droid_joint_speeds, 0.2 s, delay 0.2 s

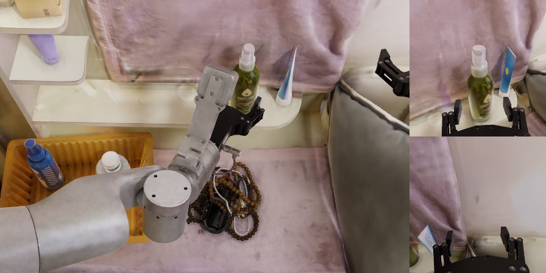R joints 11 8 3 -117 8 53 7, 570 -228 329, 96 12 -26, 13 -99 0, 71. L joints -69 32 102 -93 -81 -9 40, 581 14 204, 88 -37 -31, -39 -92 0, 65. Camera 120 56 894, 49 1 -87, 2 -100 0

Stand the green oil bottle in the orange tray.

[0.00, 0.00, 0.00, 0.00, 0.00, 0.00, 0.00, 0.00, 0.01, -0.15, -0.02, 0.25, -0.04, 0.00, -0.10, 0.06]
